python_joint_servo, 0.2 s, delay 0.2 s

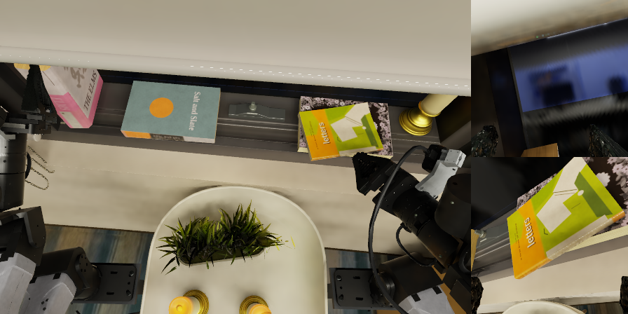R joints 18 17 31 -43 0 44, 194 -249 198, 83 26 -49, -11 -79 -61, 94. L joints 11 32 18 43 14 6, 260 319 379, 88 -8 47, 3 -98 -21, 67. Camera -22 -2 708, 42 1 -91, 2 -100 0
right.servo_j([0.315, 0.293, 0.537, -0.756, 0.005, 0.765])
right.gripper.move(0.094)
left.servo_j([0.199, 0.555, 0.317, 0.746, 0.244, 0.113])
left.gripper.move(0.067)

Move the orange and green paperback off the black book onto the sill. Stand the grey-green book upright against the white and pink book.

right.servo_j([0.971, 0.249, 0.306, -0.404, 0.676, 1.696])
left.servo_j([-0.498, 0.508, 0.181, 0.497, -0.435, 0.640])
left.gripper.move(0.066)
